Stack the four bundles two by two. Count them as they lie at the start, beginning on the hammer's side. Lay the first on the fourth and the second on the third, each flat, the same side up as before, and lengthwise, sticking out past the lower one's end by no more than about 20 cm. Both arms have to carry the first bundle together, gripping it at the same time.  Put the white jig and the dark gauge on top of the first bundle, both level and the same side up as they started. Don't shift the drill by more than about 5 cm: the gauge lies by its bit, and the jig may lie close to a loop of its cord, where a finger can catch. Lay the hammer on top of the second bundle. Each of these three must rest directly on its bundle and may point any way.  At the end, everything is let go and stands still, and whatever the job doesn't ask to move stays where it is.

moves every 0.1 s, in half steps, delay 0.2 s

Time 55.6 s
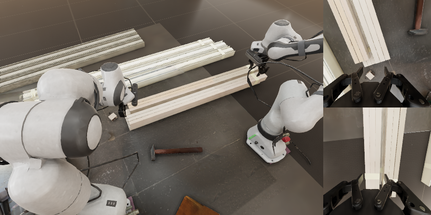C556 R654717464503600503461499592073e693595366 L446718388500600503502503400073e441582290

R410500442493502506500 L440528518493556501500
R413502445495502507500 L445532518493554501500
R434502456496502505500 L462528512494540499500
R445504461496500505500 L463532515494542499500
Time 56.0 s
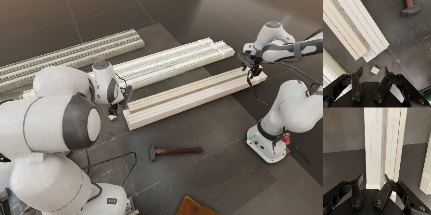C556 R641716458504600502462499592073e691593366 L436719391500600503474502403073e440583292

R455504468495500507500 L464534513494542499500
R462504473495502507500 L468532513496536500500
R471504477495502507500 L471534512496532498500
R477504482495502507500 L476534511496530498500
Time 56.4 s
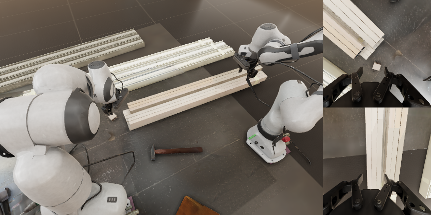C556 R634716455504600502461499592073e690592366 L430721393499600502456501410073e438584296

R481506483495500507500 L478532510496528498500
R483506484495500507500 L482532512498524499500
R483504484495500507500 L486530512498520499500
R483504484495500507500 L487530510498518499500
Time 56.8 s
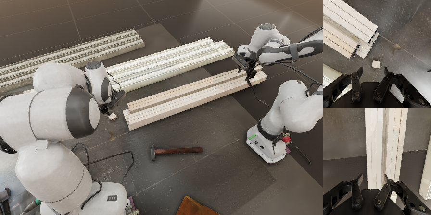C556 R633716454504600502462500592073e690592367 L426723394499600501444500417073e437585299

R487504486496500505500 L488530508498518499500
R491504490 L488530508498518499500
R496502494 L491526507498514499500
L495522507498510499500
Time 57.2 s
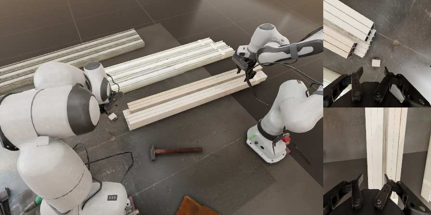C556 R631717453502600500463500593073e690592367 L424725395499600501438500422073e437586301

L500518504499508497500
L501518503499506497500
L501516503
L501516503
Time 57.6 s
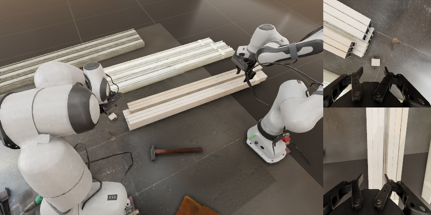C556 R631717452502600500462501593073e689592367 L423726395499600500435500424073e436587302

L503516503
L503512503
L502506501
hold
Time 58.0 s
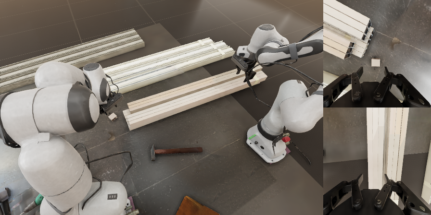C556 R631717452502600500462501593073e689592367 L423728395500600500434500425073e436588303

hold
hold
hold
hold
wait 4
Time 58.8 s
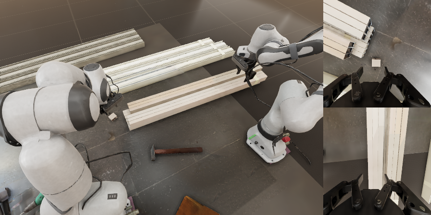C556 R631717452502600500462501593073e689592367 L423728396500600500434500425073e435588304

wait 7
L500502496
L500502496
L498512495499500502490
L497524497499502502490
L493546497499502502492
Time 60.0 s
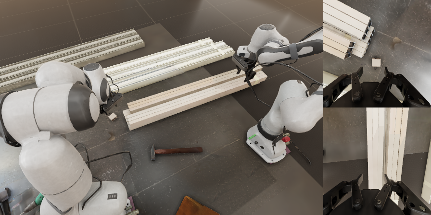C556 R631717452502600500462501593073e689592367 L423728396500600500434500425072e435588304

L489564500
L489562506502504501500
L490564509
L491558511
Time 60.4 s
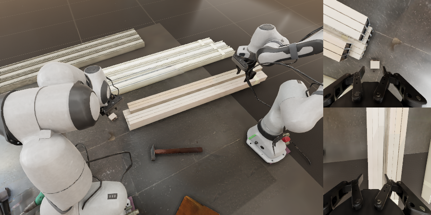C556 R631717452502600500462501593073e689592367 L423732394500600499433500425063e435589305

L495554511
L497546512
L499540513
L498536514
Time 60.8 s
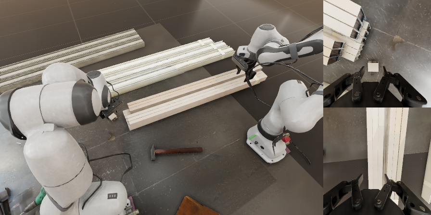C556 R631717452502600500462501593073e689592367 L422739393500600499433499426063e434591310

L498534514
L498530514
L498530514
L499530517
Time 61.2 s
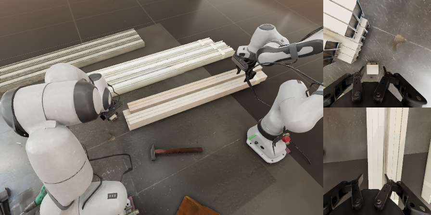C556 R631717452502600500462501593073e689592367 L422743393500600499433499426063e434593312

L499528517
L499524517
L497520516
L497516518
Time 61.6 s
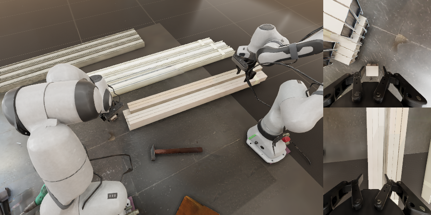C556 R631717452502600500462501593073e689592367 L422745393500600499433499426063e434594313

L497514518
L498514519
L498514519
L499514517
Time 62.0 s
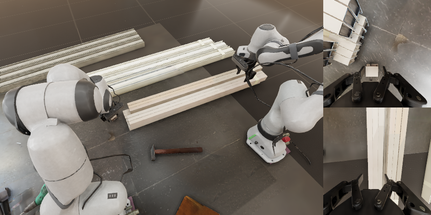C556 R631717452502600500462501593073e689592367 L422745393500600499433500426063e434594314

L497512512
L497508507
L498502504
hold
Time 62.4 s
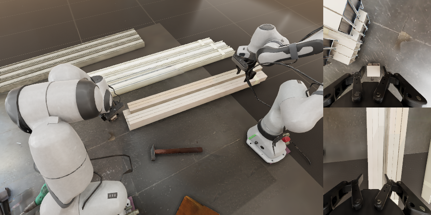C556 R631717452502600500462501593073e689592367 L422747395500600500432500426063e433596315

L501496498
L499496497
L500496496
L500496496
L500496496
L500496496
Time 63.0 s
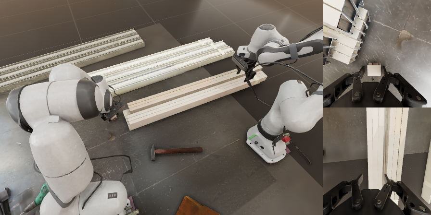C556 R631717452502600500462501593073e689592367 L422748395500600500432500427063e433596316

L500496496
L500496496
L500496496
L500496496
L502496496
L502498496
L502498494
L501500494
L501500494
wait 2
